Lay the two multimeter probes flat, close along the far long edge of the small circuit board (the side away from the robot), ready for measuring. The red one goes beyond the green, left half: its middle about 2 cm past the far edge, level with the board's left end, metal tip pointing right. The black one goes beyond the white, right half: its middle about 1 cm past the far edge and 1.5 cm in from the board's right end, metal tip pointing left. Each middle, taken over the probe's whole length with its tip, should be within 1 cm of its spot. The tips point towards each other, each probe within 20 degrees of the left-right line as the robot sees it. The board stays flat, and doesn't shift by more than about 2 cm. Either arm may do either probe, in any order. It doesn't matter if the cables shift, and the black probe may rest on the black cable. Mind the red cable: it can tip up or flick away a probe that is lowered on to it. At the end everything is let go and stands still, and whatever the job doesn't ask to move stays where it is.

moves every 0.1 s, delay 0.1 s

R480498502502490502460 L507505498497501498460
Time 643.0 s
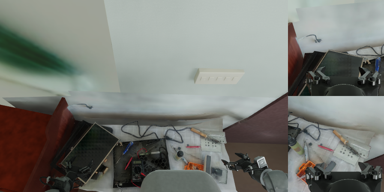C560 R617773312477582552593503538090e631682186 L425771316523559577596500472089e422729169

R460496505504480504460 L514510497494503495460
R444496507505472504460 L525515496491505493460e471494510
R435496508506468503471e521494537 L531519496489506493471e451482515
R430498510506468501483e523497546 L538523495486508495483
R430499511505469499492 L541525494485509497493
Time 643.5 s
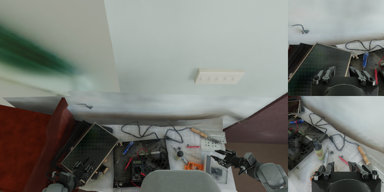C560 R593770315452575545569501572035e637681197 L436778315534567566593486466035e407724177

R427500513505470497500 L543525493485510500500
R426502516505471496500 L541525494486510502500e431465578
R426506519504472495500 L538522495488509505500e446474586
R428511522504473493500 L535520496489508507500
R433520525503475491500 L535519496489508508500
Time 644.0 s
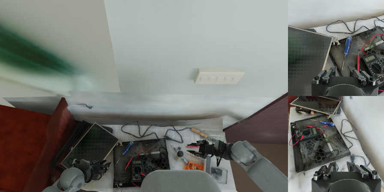C560 R559773323441577523526491596031e645685230 L457790312539582542588479458031e374708211

R435527526501476490500 L532518497490507510500e489505590
R443537528499478489500 L531522496489506514500e500510603
R449545527497479487500 L533526495487507518500e512513622
R460549525495482487500 L532529493486508522500e525519629
R466549523494484487500 L529530492486509526500e538523632
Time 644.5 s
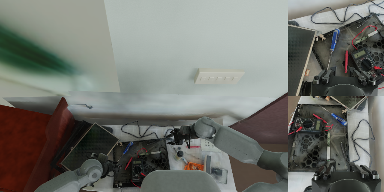C560 R535790338453588501487492599031e636691279 L472798311534590528588480457031e372713244

R478539517495488490500 L519526493488510526500e540515618
R484528511496492493500 L509518497492510523500e538504593
R494515505498496496500 L501507504499505511500e519498542
R496506501 L499503503
hold
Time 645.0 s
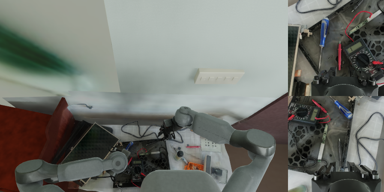C560 R527804345466593489472501596031e618695301 L480807308511598514587498450031e385719279

hold
hold
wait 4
R485506495499499500487 L503509510500501500488
R469512489500497500487 L505518520500501500488
R468519488500497500492 L502523516499501500492
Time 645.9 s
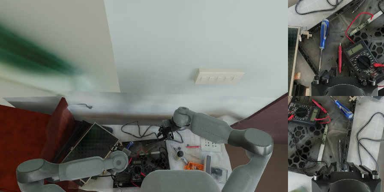C560 R524806344467594489471501596023e616697303 L481809311511598514586498450024e386720280

R476524490 L500525507e507495514
R489522496 L499521500e505491515
R497517497 L498514501
R500510500 L499508500
R500506501 L500505499e503491511
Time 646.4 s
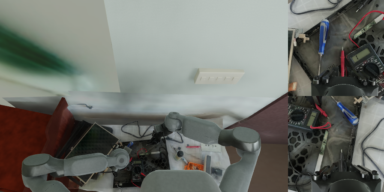C560 R516815341467594487469502595019e610702307 L481818314511598514586498449020e389719285

R499502501500499501482 L501503498500500500480e503490511
R499501501500499500482 L499501500500501501480
R501500501500500500490 L500500499500500500490
R500500500500500500491 L500500499500500500491
R501500500500500500491 L500500498499500500491
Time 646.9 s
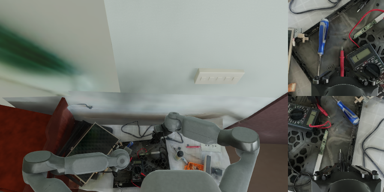C560 R516816341467593487468502595010e609703307 L481819314511598514586498449010e389717288

hold
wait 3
R502490498500502500491 L500494500
R504480496500504500491 L500489500
R510478487501510501491 L500477504501502500491
R517480479501516501491 L500469506501504500491e496471512
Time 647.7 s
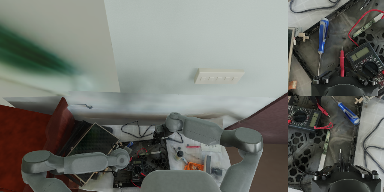C560 R518812339467594489473502596010e612701305 L481816313510599512586498448010e389713289

R519490475499514501491 L499472516501514499491e498456519
R515497480499510501491e520494482 L496480522501524500491
R507500489500505500491e508491494 L492490528502525501491
R503499496 L490495532502526502491
R499497501 L492502533501528502491e534444530
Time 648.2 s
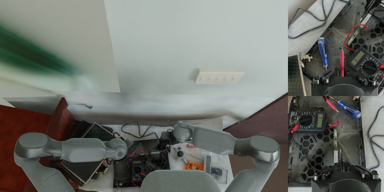C560 R524810331465594495491502600010e623698296 L483806321517598508563496422010e394689301

R498498501 L497505537501529502491e535461526
R498499501 L503507532501527502491
R498499501e497489506 L510507526501525501491
R499499501e496487507 L512506515501519501491
R500499502 L510504510501512501491e534482515
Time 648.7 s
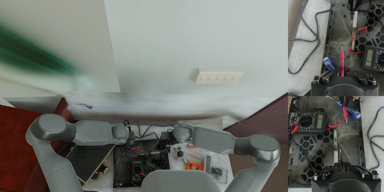C560 R524809331465593495491502600010e622697297 L487809333517598500518497402010e410672313

L506502503500506500491e523484509
L498500504
L498500501
L500500500
hold
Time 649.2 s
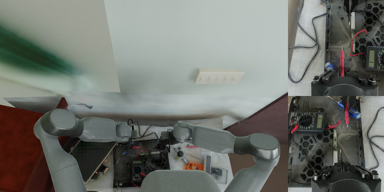C560 R524809331465594495491502600010e622695298 L489810334517599499510497401010e418669316

hold
hold
hold
R500508500 L508506500
R499516499 L517512500
R500517497 L519516497e527505512
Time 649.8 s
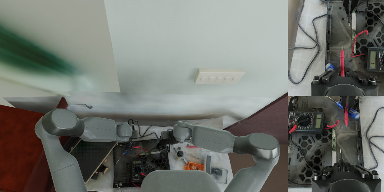C560 R523811332465593496491501600010e621695298 L490811334517599500510498400010e420669317

R500514497e493499506 L515516496e527503511
R500509499e494495507 L506513497
R501506499 L503511496
R500502500 L501509496
L501506498e511498503
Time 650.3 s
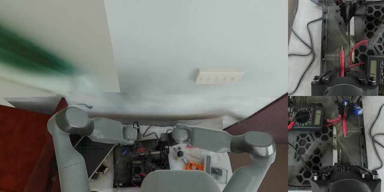C560 R523816331465593495491501600010e619696300 L496817333517599500510498400010e428672320

L500503500e510496503
Re498495503
Re498495503
hold
hold
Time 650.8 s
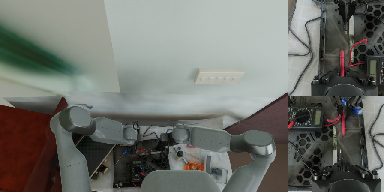C560 R523816331465593495491501600010e619695301 L496819332517599499510497400010e430672321

hold
hold
R501500500500500500514 L501500500500500500514
R500500500500500500507 L501500500500501500507
L500500499
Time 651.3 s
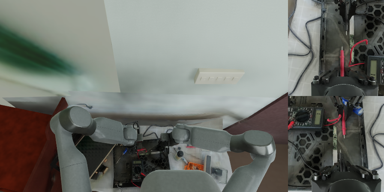C560 R523816331465594495491502600015e619695301 L496819332517599499510498400015e430672321

hold
hold
hold
R501489500 L499489499
R502478501 L497477499
